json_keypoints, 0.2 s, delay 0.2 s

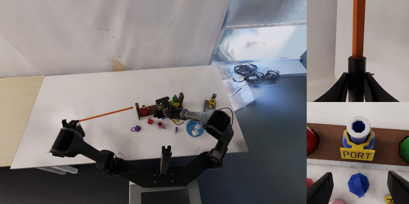R 309 -35 89, 50 15 -86, 29 -96 1, 69. L 250 536 119, 90 8 -43, -43 -10 -90, 20. Camera -183 39 1031, 52 -1 -86, -6 -100 -3
{"right": {"points": [249.1, -52.2, 191.8, 295.7, 7.7, 88.8, 321.7, -77.3, 89.5]}, "left": {"points": [142.6, 526.3, 171.0, 241.5, 534.5, 100.7, 258.8, 538.3, 137.0]}}

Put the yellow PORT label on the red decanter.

{"right": {"points": [254.4, -39.1, 194.2, 313.1, 17.5, 95.5, 330.4, -69.9, 95.9]}, "left": {"points": [142.7, 526.3, 171.2, 246.0, 535.6, 110.0, 254.6, 537.6, 128.0]}}
